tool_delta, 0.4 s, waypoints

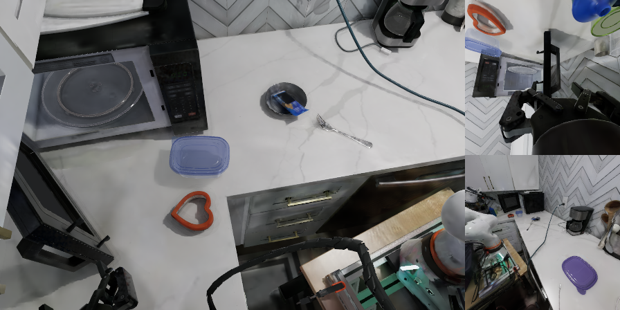R -245 498 46, -57 50 65, -75 0 -66, 84. Camera 756, 0 87 49, 100 0 0

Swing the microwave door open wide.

R500501498499501500499
